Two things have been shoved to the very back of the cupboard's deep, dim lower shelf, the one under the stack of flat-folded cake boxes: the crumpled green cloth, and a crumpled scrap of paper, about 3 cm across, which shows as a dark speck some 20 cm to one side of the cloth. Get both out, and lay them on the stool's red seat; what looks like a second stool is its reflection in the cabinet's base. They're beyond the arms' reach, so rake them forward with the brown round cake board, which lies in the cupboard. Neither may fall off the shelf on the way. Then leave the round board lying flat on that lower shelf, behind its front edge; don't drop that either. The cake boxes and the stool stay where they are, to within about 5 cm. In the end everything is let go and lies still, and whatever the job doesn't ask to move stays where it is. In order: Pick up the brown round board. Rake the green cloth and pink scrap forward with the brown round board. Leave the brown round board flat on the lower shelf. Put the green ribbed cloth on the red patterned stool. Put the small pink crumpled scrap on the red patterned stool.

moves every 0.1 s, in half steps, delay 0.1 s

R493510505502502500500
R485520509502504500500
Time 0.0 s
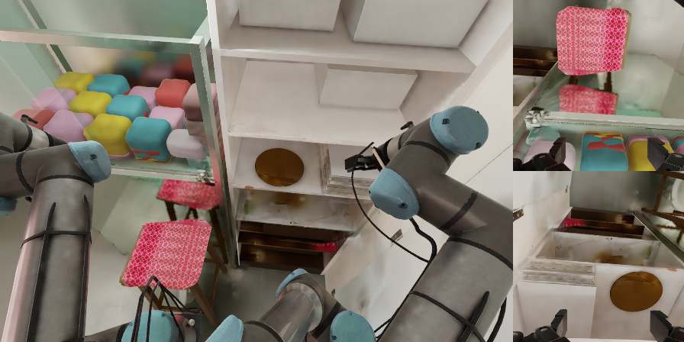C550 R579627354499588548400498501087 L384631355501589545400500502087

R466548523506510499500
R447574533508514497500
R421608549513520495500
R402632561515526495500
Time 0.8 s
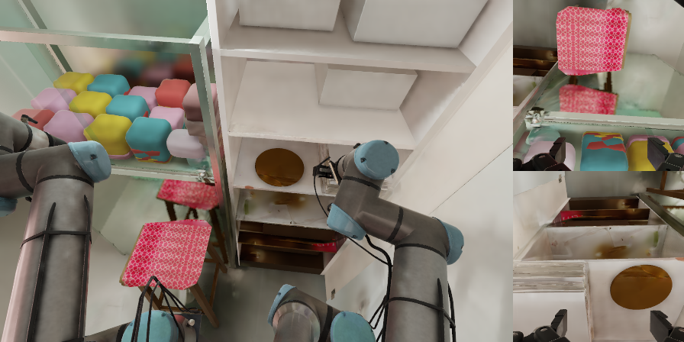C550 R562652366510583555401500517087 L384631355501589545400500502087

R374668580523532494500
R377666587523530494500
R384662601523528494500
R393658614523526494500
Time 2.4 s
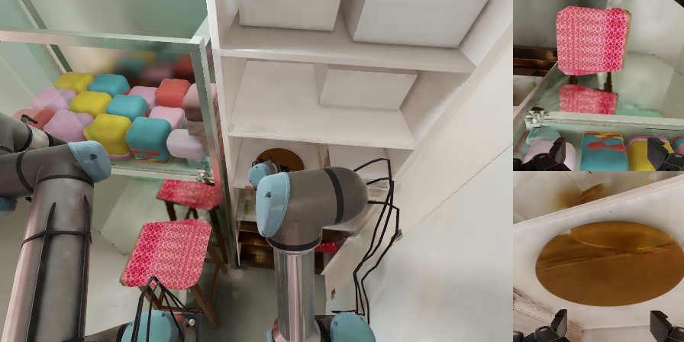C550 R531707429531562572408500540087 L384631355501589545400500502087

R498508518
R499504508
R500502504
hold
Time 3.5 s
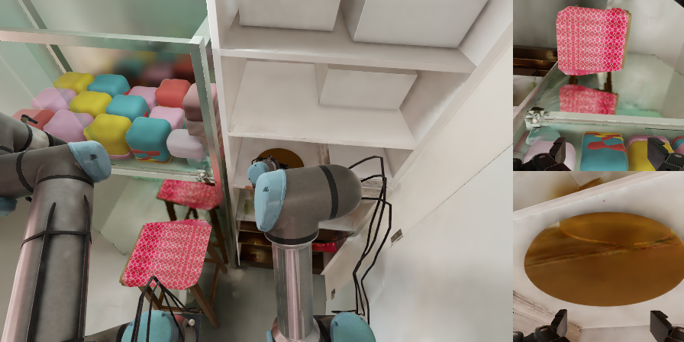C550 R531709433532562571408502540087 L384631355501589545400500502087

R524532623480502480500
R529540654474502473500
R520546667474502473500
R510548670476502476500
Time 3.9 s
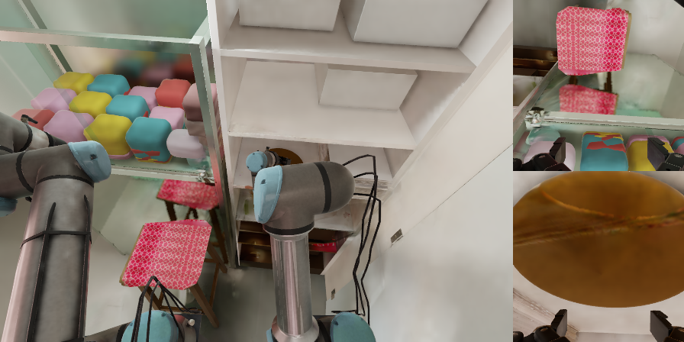C550 R533712448538565566409513540087 L384631355501589545400500502087

R490544650482502482500
R474540628487502489500
R467532595493500493500
R467524569
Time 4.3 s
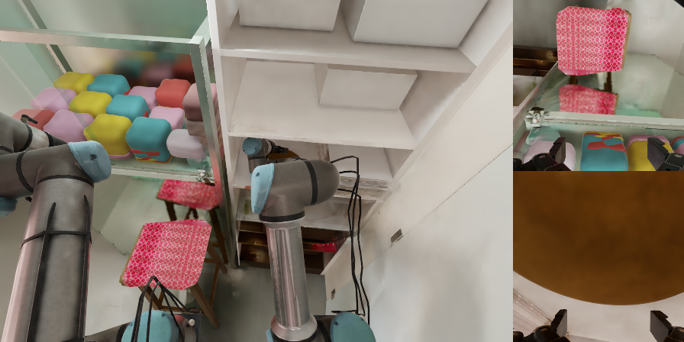C550 R532718466543567561411522539087 L384631355501589545400500502087

R478516542
R486510525
R493506511
R495504506
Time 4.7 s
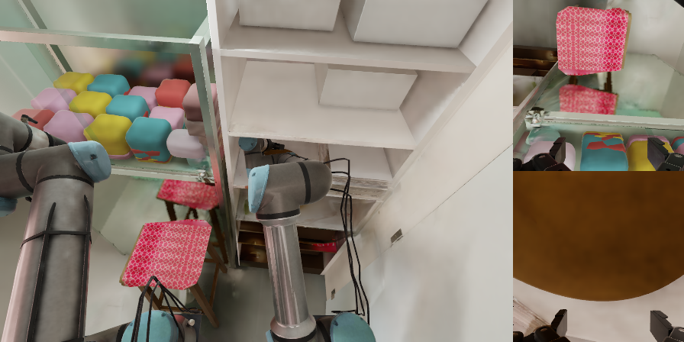C550 R529719471544567561411523539087 L384631355501589545400500502087

hold
hold
hold
hold
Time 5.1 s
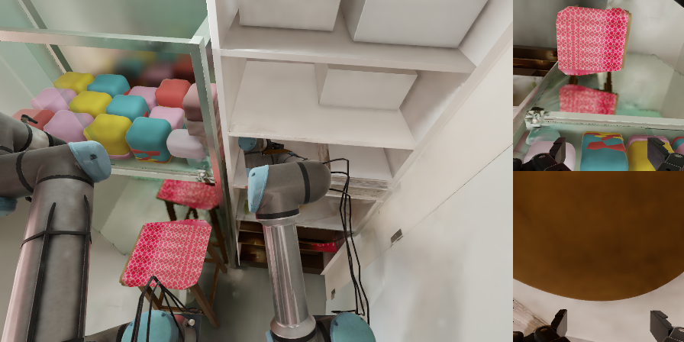C550 R529720471544567560411523539087 L384631355501589545400500502087

hold
R500510500
R500520500
R500528498
R502534498
R507528491
R512520481
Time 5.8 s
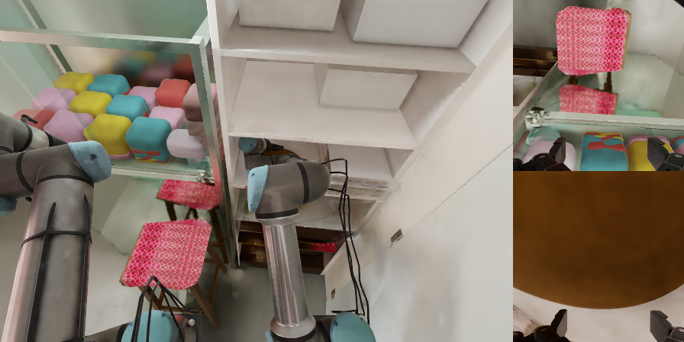C550 R529723471544567560411523539087 L384631355501589545400500502087

R519512472
R525506466
R532496457
R537492449
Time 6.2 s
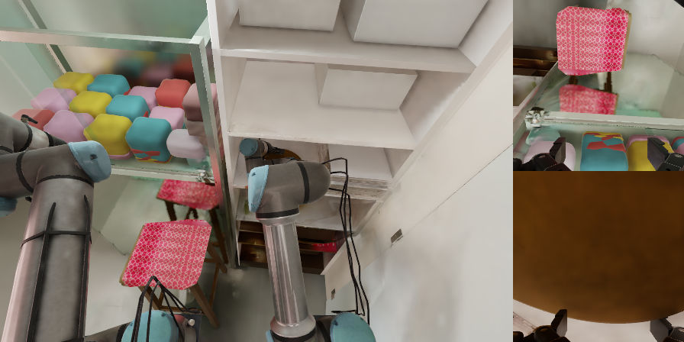C550 R531725468544567560411523539087 L384631355501589545400500502087

R542492440
R546492436
R547492432
R549492432
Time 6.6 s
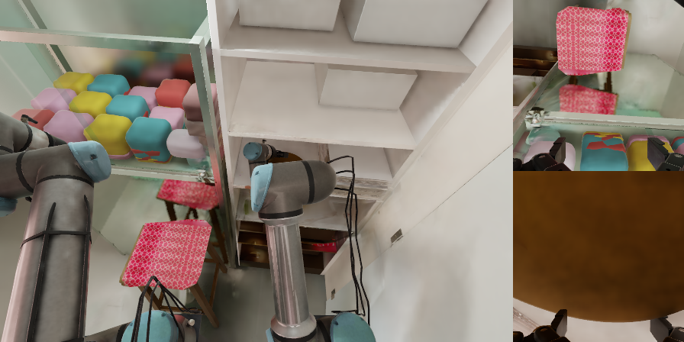C550 R536725461544567560411523539088 L384631355501589545400500502087

R549492432
R549492432
R542492440
R535494449
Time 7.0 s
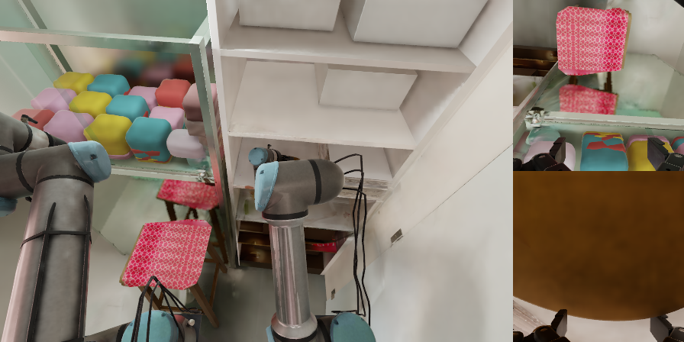C550 R542724453544567560411523539088 L384631355501589545400500502087

R523494466
R516494479
R509494489
R505496494
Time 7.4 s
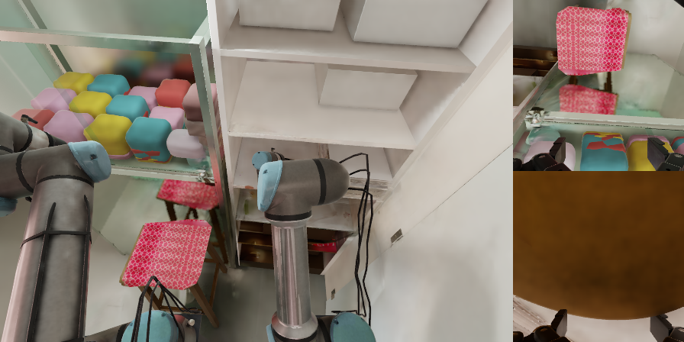C550 R544724449544567560411523539088 L384631355501589545400500502087

R504496496
R502496498
R502496500
hold
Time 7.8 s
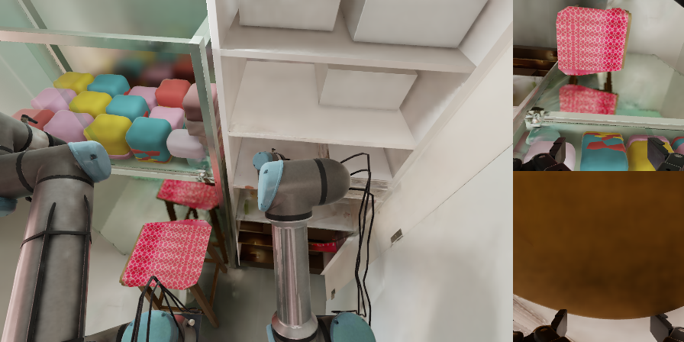C550 R545724448544567560411523539088 L384631355501589545400500502087

hold
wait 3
R498486502
R498474502
R498456498502502504500
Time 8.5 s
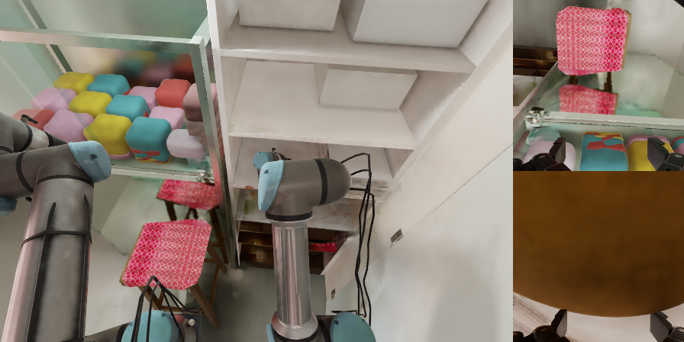C550 R545723448544567560411523539088 L384631355501589545400500502087

R501440494503504506500
R500438476516512520500
R504442456525518531500
R504452434540526546500
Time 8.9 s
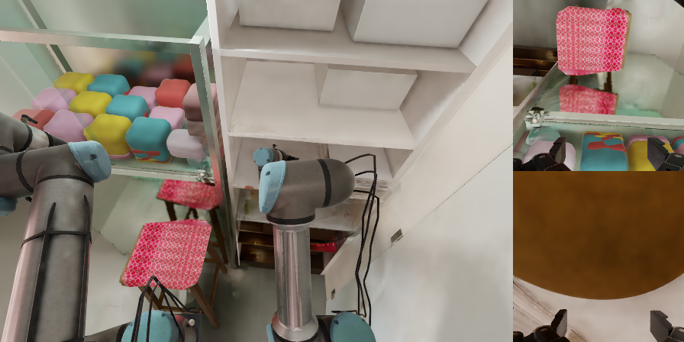C550 R545716447542566562411518542088 L384631355501589545400500502087

R506460418549532555500
R507468406554536563500
R508472398558540568500
R506476394560540570500
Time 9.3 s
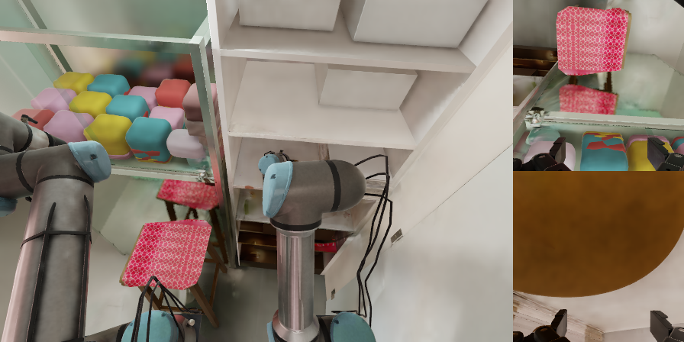C550 R545711437536562570417487554088 L384631355501589545400500502087

R506478392559538572500
R505482386559536572500
R505484382559532574500
R502490374559528576492
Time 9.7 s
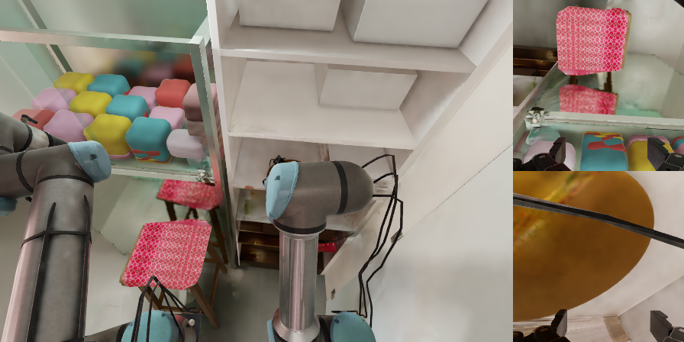C550 R546709424531553579436450558088 L384631355501589545400500502087

R501496369559524578492
R498506359559516580485
R496514353559510580485
R494518355557504578485
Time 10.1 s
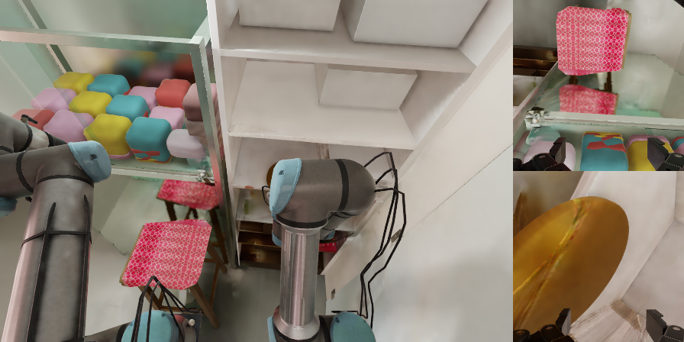C550 R546708409523540589462420546080 L384631355501589545400500502087

R492518357553500573487
R492516373546498563489
R493514389539498554490
R494512413530498541494
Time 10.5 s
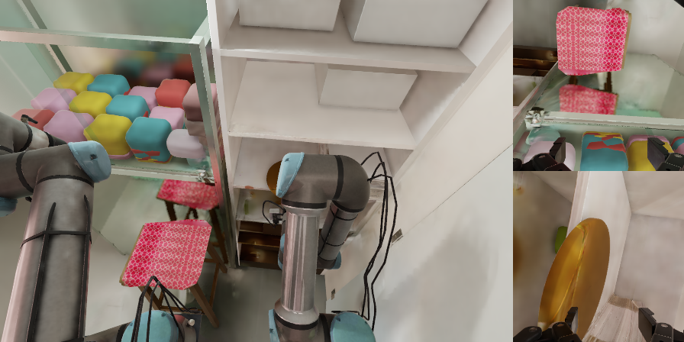C550 R545710393513525596489404527066 L384631355501589545400500502087

R494510435521498530500
R496508457514500519500
R499506474507500513500
R499504486503500506500
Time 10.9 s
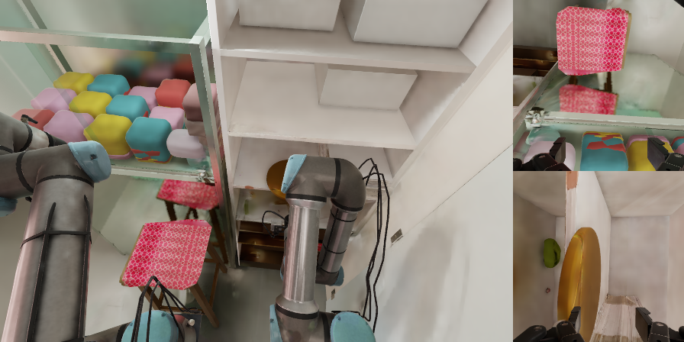C550 R545711386510518598500402518061 L384631355501589545400500502087

R499504492
R500504496
R500504498
hold
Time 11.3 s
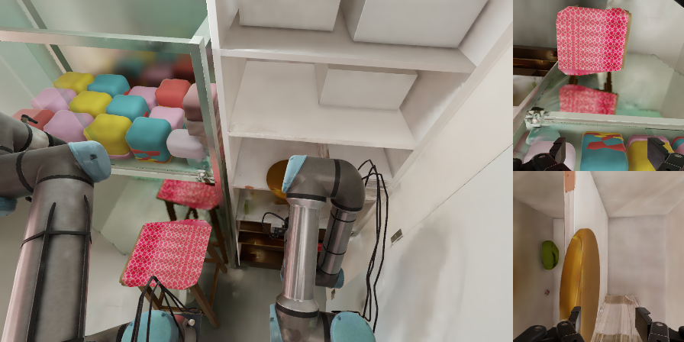C550 R545711385510517598502401517061 L384631355501589545400500502087

hold
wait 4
R500508500502500500500
R500518498506500501500
R500544498516500500500
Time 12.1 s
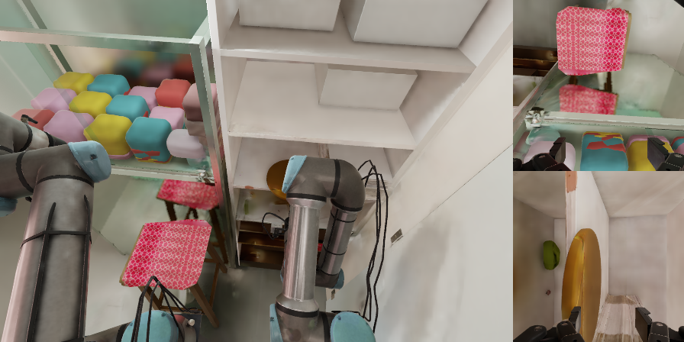C550 R545712385510517598502401517061 L384631355501589545400500502087

R500566496524500498500
R503578506528500497500
R504582517528500497500
R506566537522500498500
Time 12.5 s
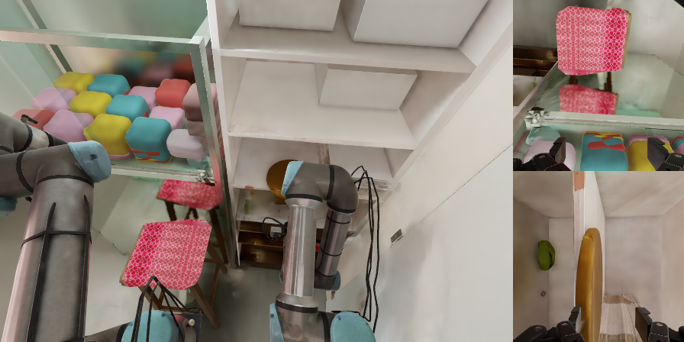C550 R545720385510508599501400508061 L384631355501589545400500502087

R507550555518500498500
R507532569510500499500
R509518577506500499500
R507510569
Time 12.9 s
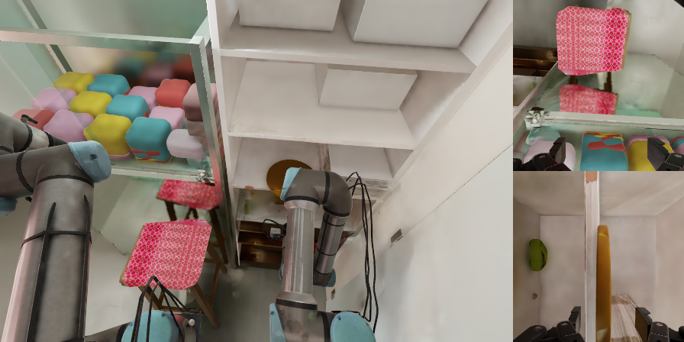C550 R546726392510501599500400501061 L384631355501589545400500502087

R506502559
R504498541502500500460
R501496526502500500460
R501496514502500500460
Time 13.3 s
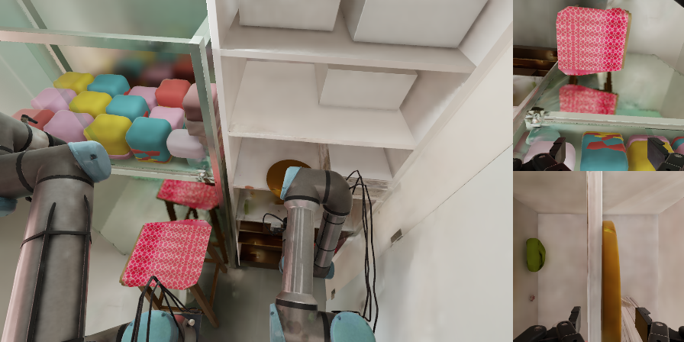C550 R547727398510501599500400501061 L384631355501589545400500502087

R499496508
R500496504502500500460
R500496504500500500466
R500496502500500500479
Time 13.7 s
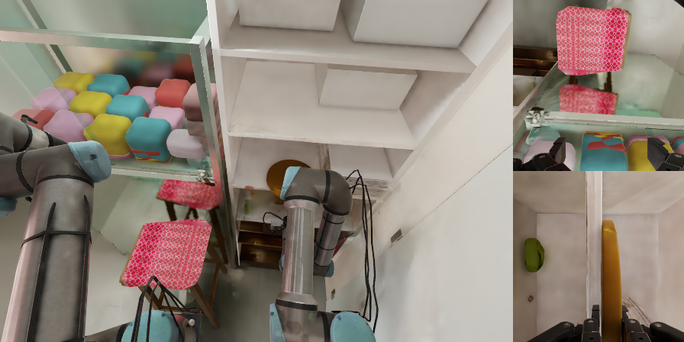C550 R547727399510500599500400500021 L384631355501589545400500502087

R500498502500500500479
R500498500500500500481
R500498500500500500481
R500500498500500500481
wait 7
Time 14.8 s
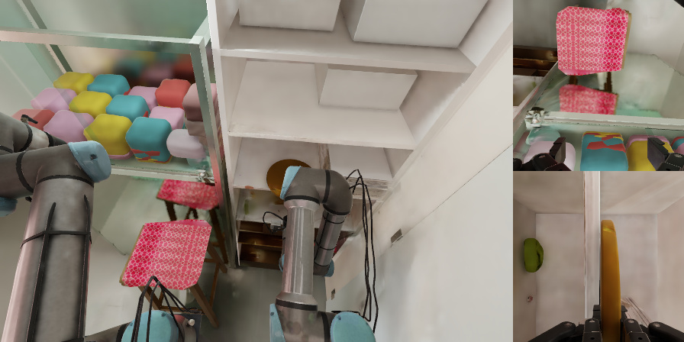C550 R547726399510500599500400500019 L384631355501589545400500502087

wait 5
R500486498
R498474496496500500490
R495444485490500501490
R492416475484502502490
R477396444472506503490
R462384414461510506490
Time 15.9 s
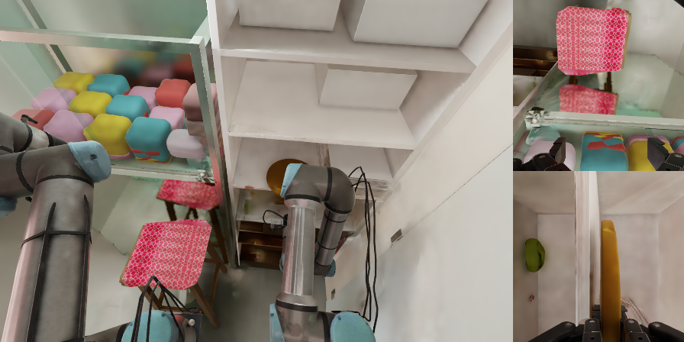C550 R546720397510506599501400505019 L384631355501589545400500502087

R447378380453514508490
R435376357447516509490
R429378342443518511490
R427382336443518511490
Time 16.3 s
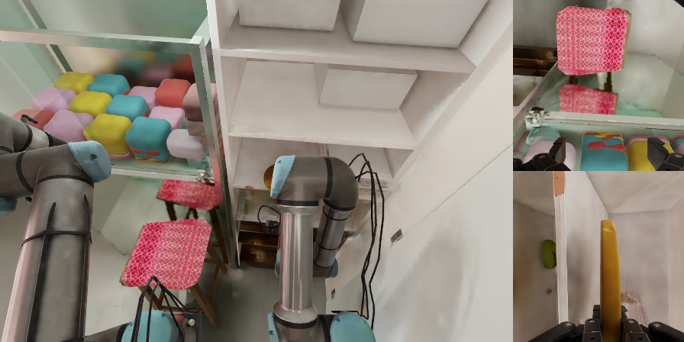C550 R539705384515526595506403525019 L384631355501589545400500502087

R433394343447516509490
R440404352451516507490
R450434373457514506490
R457458387463512505490
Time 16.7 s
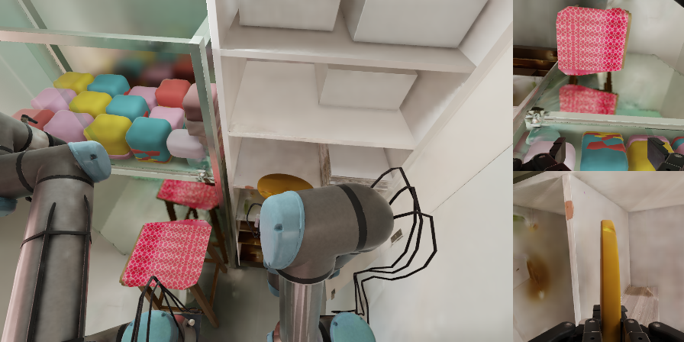C550 R531693368520546586512411545019 L384631355501589545400500502087

R468504413472510503490
R478546438480506502490
R488602461488504501490
R492646477494502501490
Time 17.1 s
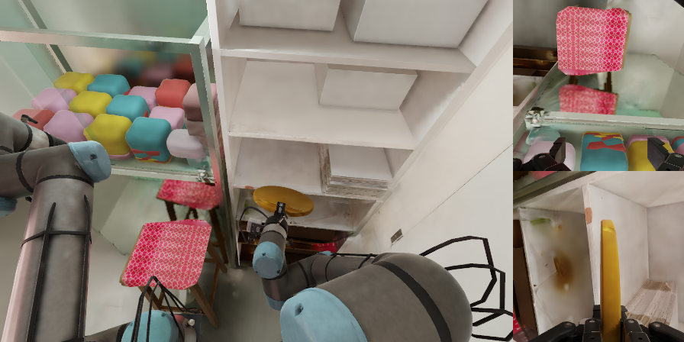C550 R527694358522556580515417554019 L384631355501589545400500502087

R497680492
R500700500502500500490
R506708521508498499490
R512708539514496497490
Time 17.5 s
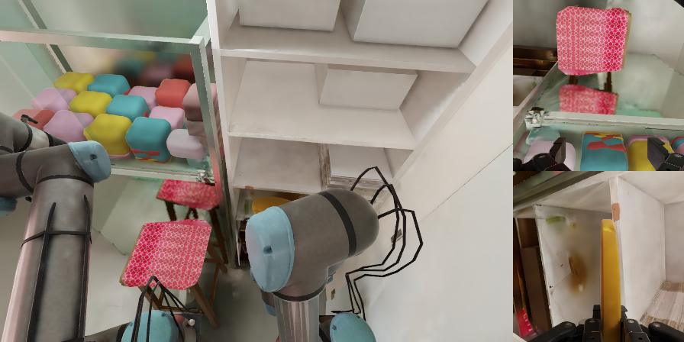C550 R527716358522557579516418555019 L384631355501589545400500502087

R520700568525492494490
R525692591531490493490
R529682611537490490490
R532672626539488490490
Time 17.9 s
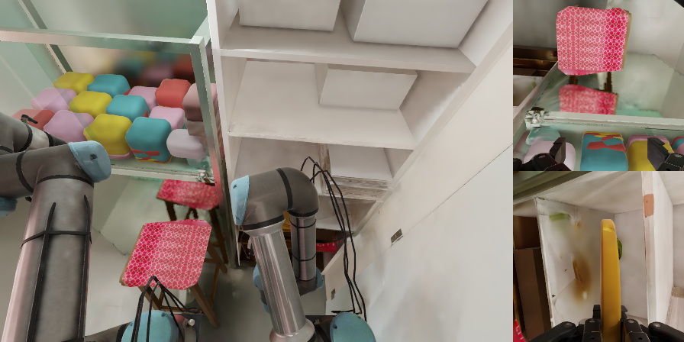C550 R528740368520548585512412547019 L384631355501589545400500502087

R528650645537490490490
R524632663533492491490
R519600683525494492490
R513574698518496496490
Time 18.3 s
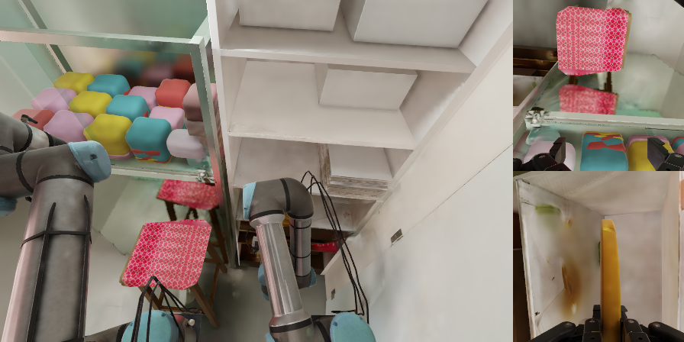C550 R531758386518534592507406533019 L384631355501589545400500502087

R510552710512498497490
R505538717508498497490
R505530721506500499490
R503524723
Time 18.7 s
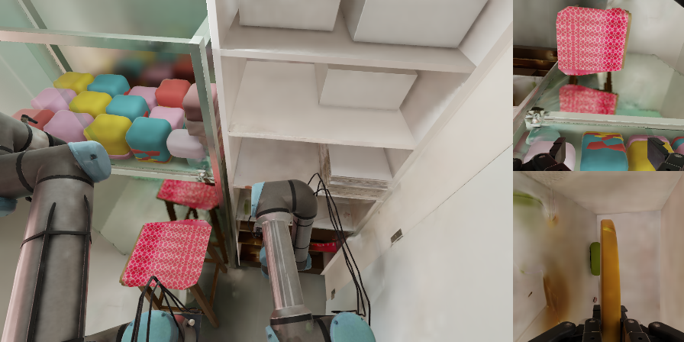C550 R532764411518529594506404529019 L384631355501589545400500502087

R503522723506500499490
R503522723
R505524723506500499490
R507526724508500499490
